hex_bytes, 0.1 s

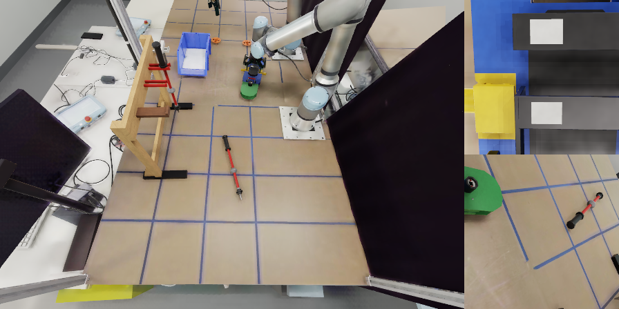R -84 544 1208, 17 59 -79, -38 -70 -60, 87. L 175 848 1107, 0 100 0, 98 0 -22, 88. Camera 914, 3 88 47, 100 -3 0

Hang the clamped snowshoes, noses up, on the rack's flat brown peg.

80080080080080080000B7FE8007FC8008008000BB
